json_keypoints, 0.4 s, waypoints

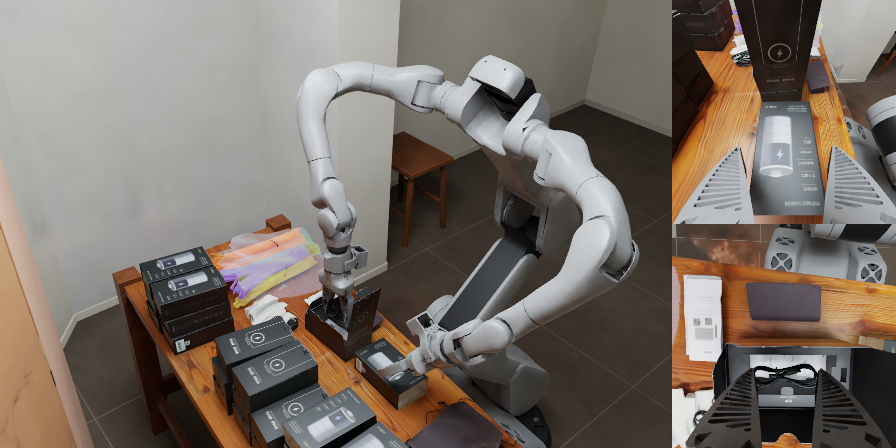R 382 -139 75, 0 1 -100, -11 99 0, 82. L 363 110 96, 2 -66 -75, -100 -4 0, 113. Base. Head 0 49. Camera 1180 1017 1353, -47 -68 -56, -83 56 0
{"right": {"points": [381.8, -139.6, 195.2, 387.9, -189.4, 74.9, 376.2, -88.5, 75.4]}, "left": {"points": [360.5, 190.1, 185.6, 296.8, 108.0, 95.9, 430.1, 112.9, 95.9]}, "base": [0.0, 0.0, 0.000], "head": [0.000, 0.859]}

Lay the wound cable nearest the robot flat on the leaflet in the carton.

{"right": {"points": [381.8, -139.5, 171.4, 387.7, -188.4, 51.1, 376.3, -89.5, 51.6]}, "left": {"points": [360.4, 190.1, 185.5, 296.1, 108.0, 95.8, 430.5, 112.8, 95.8]}, "base": [-0.1, -0.1, 0.001]}
